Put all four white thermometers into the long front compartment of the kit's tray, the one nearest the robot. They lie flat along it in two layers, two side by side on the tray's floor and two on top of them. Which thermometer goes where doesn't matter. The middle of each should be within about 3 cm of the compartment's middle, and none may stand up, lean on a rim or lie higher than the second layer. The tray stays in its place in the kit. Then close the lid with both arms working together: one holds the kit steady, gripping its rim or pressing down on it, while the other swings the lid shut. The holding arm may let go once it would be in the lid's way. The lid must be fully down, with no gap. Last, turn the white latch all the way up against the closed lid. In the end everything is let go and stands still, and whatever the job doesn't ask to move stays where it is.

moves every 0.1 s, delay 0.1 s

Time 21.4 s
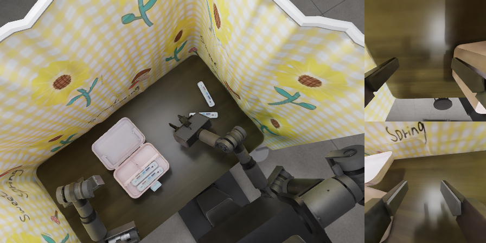C580 R503806308443564551577523559049e597790218 L404807225500600499583500557080e431783174

R591525539499530497500e517497470
R578519527500524497500e514496475
R560515516500517497500e510497482
R536508508500509498500e506498489
R514503502500503499500e502499495
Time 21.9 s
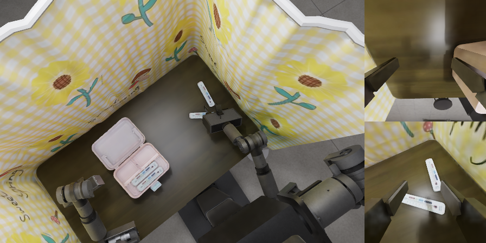C580 R536813321468566568595519526049e603788207 L404807225500600499583500557080e431783174

R503501500
hold
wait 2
R500509504498500497500e495501507
R498530512493500491500e484503524
R496545522489500485500e473503542
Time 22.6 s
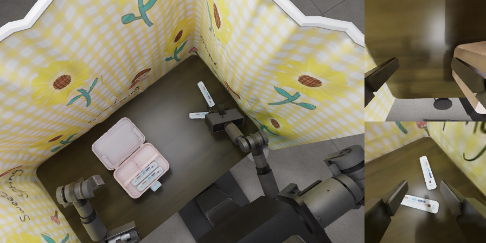C580 R539818322472570566596515524049e602788208 L404807225500600499583500557080e431783174

R496545526487500482500e467500552
R496533524489500484500e469496550
R497516518493500490500e479495534
R498504509497500497500e490497515
R498499503
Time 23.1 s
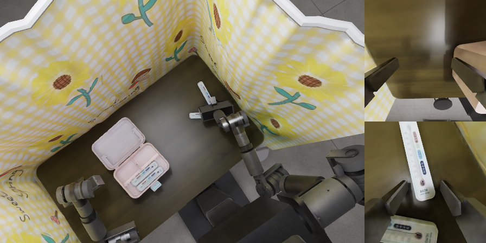C580 R538836332492585552597495523049e590788228 L404807225500600499583500557080e431783174

hold
hold
hold
R500500500500500500473
R500500500500500500473
R500500500500500500490
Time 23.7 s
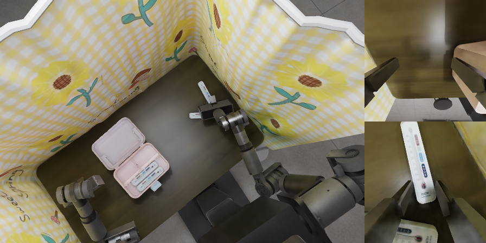C580 R538836332492585552597495523032e589787228 L404807225500600499583500557080e431783174

R500500500500500500491
R500500500500501500491
R500500500500501500491
R494486493502497498490
R489472486503494497490
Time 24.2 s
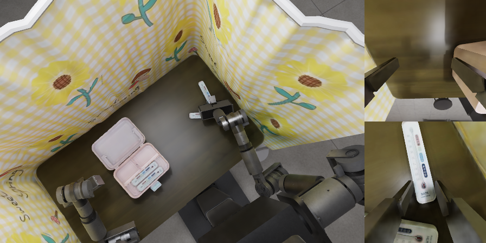C580 R538835331493585552597494523031e589788228 L404807225500600499583500557080e431783174

R477461475503486496490e506505502
R470457466503480495490e505505505
R468458464503476495490
R466461462502474495490
R464463460501473495490e495500519
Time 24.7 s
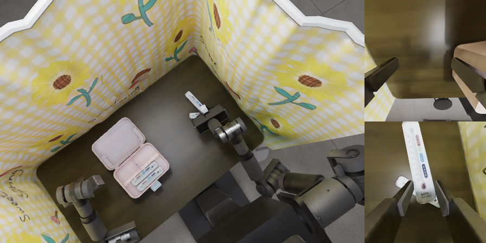C580 R525816315483585550583485554031e590788229 L404807225500600499583500557080e431783174

R463464460500472494490e493500529
R465468463502470494490
R462470460502470496490
R462476456501470496490e486492525
R461479455501470496490e486491531
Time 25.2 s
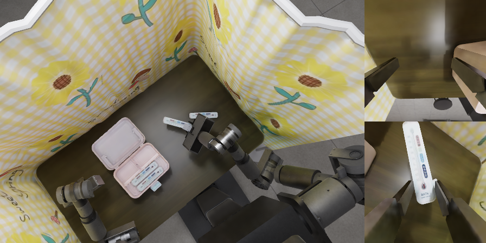C580 R503799288465588533534480592031e583786238 L404807225500600499583500557080e431783174

R463484460502469497490
R462488456501469498490
R462492453501469498490e485487523
R462495453501469498490e485485530
R464498456502470499490
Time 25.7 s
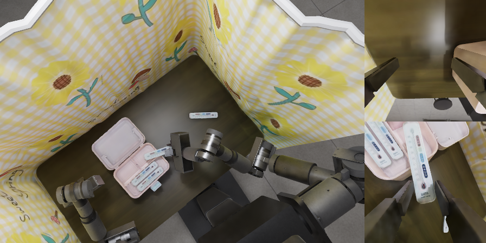C580 R486795265456589512481478596031e577781249 L404807225500600499583500557080e431783174

R465501459502471499490
R472503465501477499490e486481528
R478503476502483500490
R489502490501492500490
R497500499e498496507
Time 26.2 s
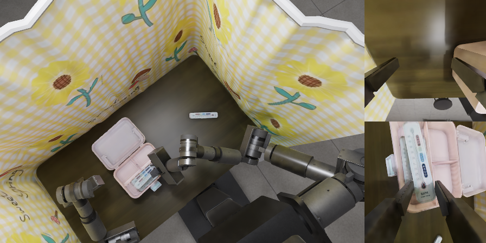C580 R471796247455589494443477579031e570773260 L404807225500600499583500557080e431783174

Re499498505
R500500502
hold
hold
hold
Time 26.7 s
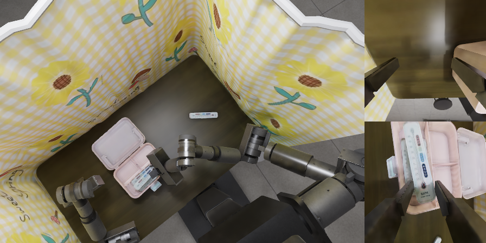C580 R471796247455589493442477579031e571773260 L404807225500600499583500557080e431783174

hold
R497505500500500502490e504506493
R492515503499502507490e514519477
R492525505497504508490e522528464
R498525504497504505490e519522468
R502514499498502502490e510511484
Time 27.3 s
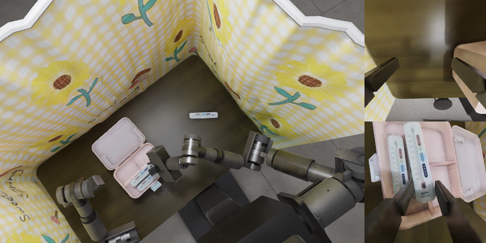C580 R468802249447585495447472580031e574778254 L404807225500600499583500557080e431783174

R502504498
hold
hold
hold
R500500500500500500514
R500501500500500500508
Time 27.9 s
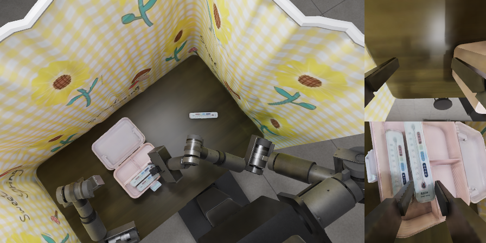C580 R468804249446584494448473581038e577781250 L404807225500600499583500557080e431783174

hold
hold
hold
hold
hold
R509486503500500500461
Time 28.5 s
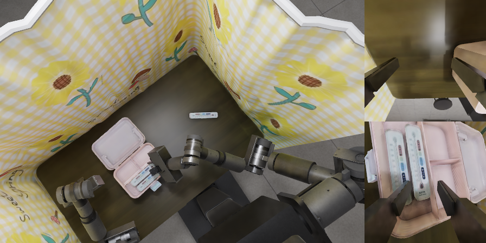C580 R468804249446584494449473581039e577781251 L404807225500600499583500557080e431783174

R517472505500500500461
R510480504500500501480e500497517
R501493502e500498515
R500500504
hold
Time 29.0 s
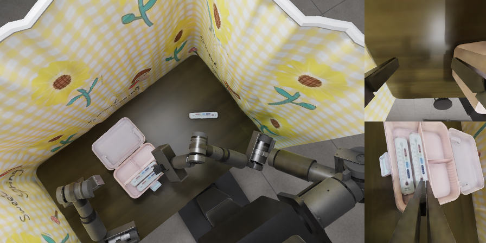C580 R472797250446584494449473581000e577780254 L404807225500600499583500557080e431783174

hold
hold
R499498504501501502500e501502496
R497492516503503506500e507507485
R500487535506506511500e513513470
R511489557510510513500e521518458
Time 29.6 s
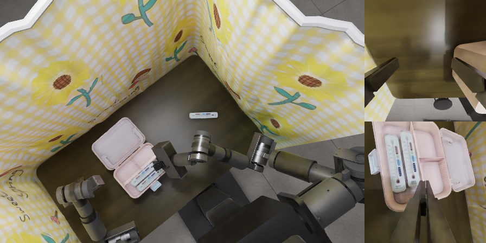C580 R471794257440580500453465581000e579782250 L404807225500600499583500557080e431783174

R531499577513515510500e525518450
R557513591515519503500e527514446
R581527591515521495500e527509447
R594534578514520490500e525505453
R588532556511516488500e521502462
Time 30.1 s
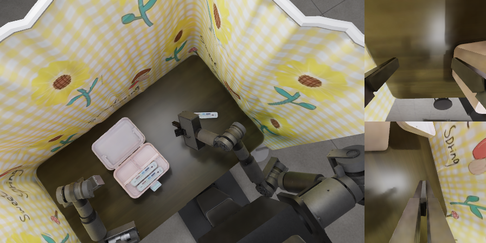C580 R497797301442570541478438575000e590789228 L404807225500600499583500557080e431783174

R561523531506510491500e513500476
R525510510501504496500e505500490
R505503501
hold
hold
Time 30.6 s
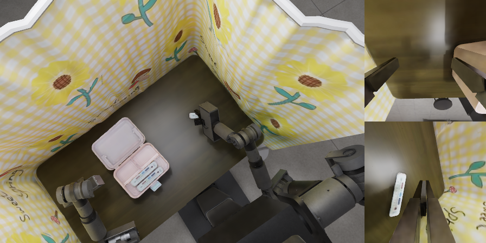C580 R517804313455572553481434573000e596789218 L404807225500600499583500557080e431783174

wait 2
R511520509498505498500e502500499
R538562527494517492500e502500498
R560592531491524487500e502499497
R551577518492518489500e502499498
R523536505496507495500e501500499
R505508500
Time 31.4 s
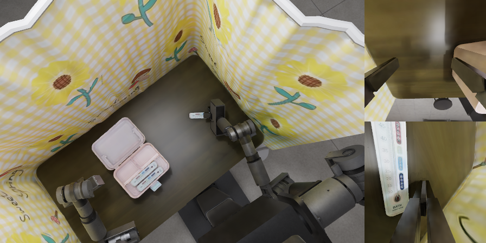C580 R537834323480582554494444582000e596789217 L404807225500600499583500557080e431783174

hold
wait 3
R491501478496497502500e505500493
R475500435489492506500e513500480
R474498425488491506500e515500476
R488499460494495503500e508500487
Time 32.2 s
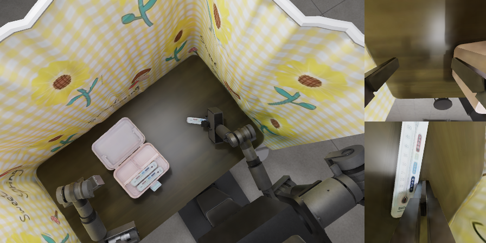C580 R531834307473585544491452587000e599789214 L404807225500600499583500557080e431783174

R498500491
hold
hold
hold
R498496500498503502500e498500502
R493484499494510508500e495500506
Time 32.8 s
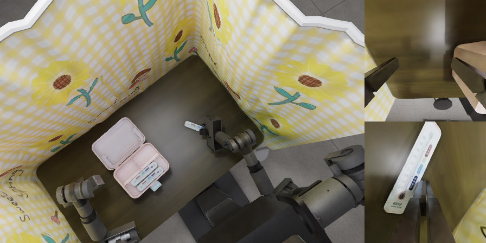C580 R529834300470587540490455589000e600789211 L404807225500600499583500557080e431783174

R486470499490516515500e492500511
R483460499488519518500e491501514
R483457498487519519500e490500516
R485461497489516516500e492500513
R491475499493510510500e494500509
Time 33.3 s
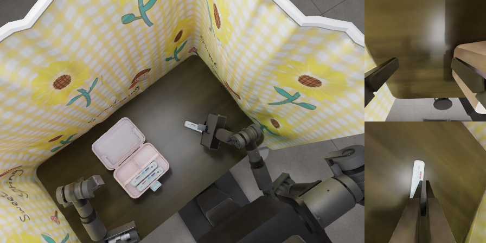C580 R522818298458584533529478593000e597789216 L404807225500600499583500557080e431783174

R496489500498503504500e497500505
R499497500
hold
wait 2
R500500501500500500540
R500500500500500500540
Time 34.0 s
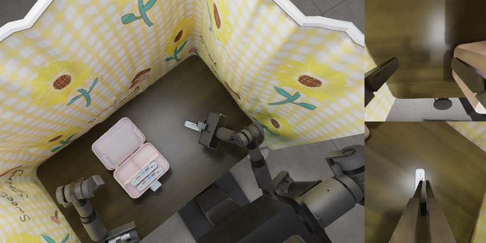C580 R520813298454583532535484592008e596789218 L404807225500600499583500557080e431783174

R500500500500500500529
R500500500500500500505
hold
hold
hold
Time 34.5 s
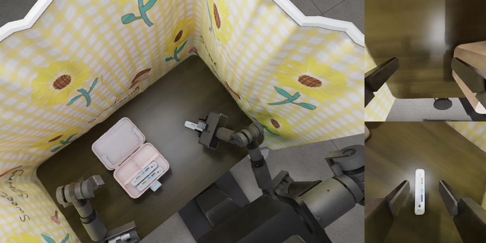C580 R520813298454583532535484592044e595789219 L404807225500600499583500557080e431783174

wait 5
R497515503497500499500e498499503
R489546507491501499500e493499510
R483568507486501499500e491498515
R487557502487501499500e491498513
R495525500494501500500e495499507
R499505501
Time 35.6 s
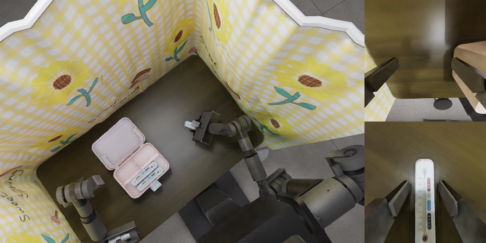C580 R515836300456588519536498593044e593789222 L404807225500600499583500557080e431783174

hold
hold
hold
R500500500500500500478
R500500500500500500478
R500500500500500500492
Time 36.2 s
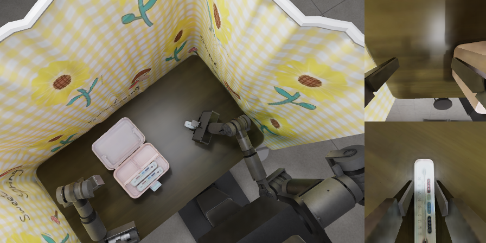C580 R515836300456588519537499593029e593789223 L404807225500600499583500557080e431783174

R500500500500500500494
R500500500500500500494
R500500500500500500494
R495484491501497501504 L503504507508491497460
R490469483502494502500 L507508515516482494460
R478458473501489504500e501504512 L510513521522474488460
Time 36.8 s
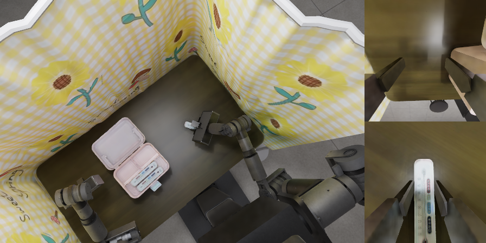C580 R514832298455587518534498594029e592788223 L404808227503600507577493563053e434785173

R469453465500484504500e496503521 L510516526525469483460
R465454466500480504500 L508519527526469479469
R461454465498479506500 L507520527526471477490
R459460460498479506500e483493527 L503521527524473475500
R458465457499478506500e486494530 L501522527523475473500e533507491
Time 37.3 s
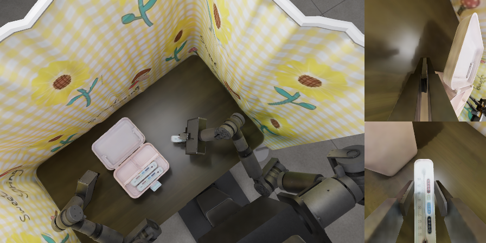C580 R497809278444583498502503600029e587787231 L407815242516580557525441576000e456793171

R459473455501478506500 L498520524520480474500e520506488
R458478452502478506500 L496520518517484477500
R458483447502477506500e488492525 L495515514512488483500
R459487448504477506500e487491530 L498511510509493487500e501503492
R462492450505479506500 L499505506505497494500e497504487
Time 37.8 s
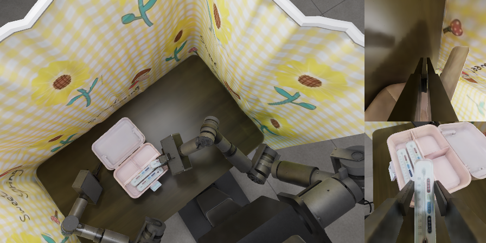C580 R475797251440576474461501592029e580783243 L405823254521549585476419553000e465795168

R462493449505479506500 L499505499
R469495457503483505500e485484532
R476499470504487504500e487484531
R488501487503493502500 Le497503490
R497501499 Le497503490
